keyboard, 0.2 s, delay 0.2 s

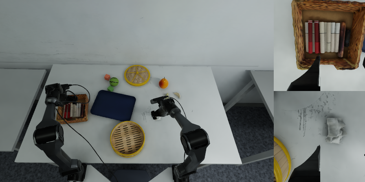R 170 961 430, -4 99 14, 96 0 30, 84. L -416 892 472, -2 99 14, 99 0 15, 80. Camera 1045, 1 84 54, 100 -2 0

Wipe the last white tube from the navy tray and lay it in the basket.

R> r5 s1 L> x1
